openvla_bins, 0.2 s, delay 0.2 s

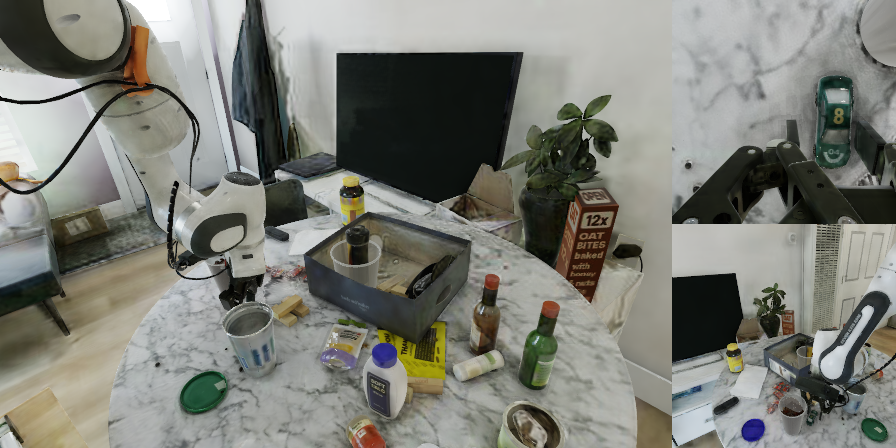R -219 198 874, -13 83 55, 42 -45 79, 46. Camera 590, -7 -88 -47

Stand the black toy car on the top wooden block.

128 129 128 127 128 129 17
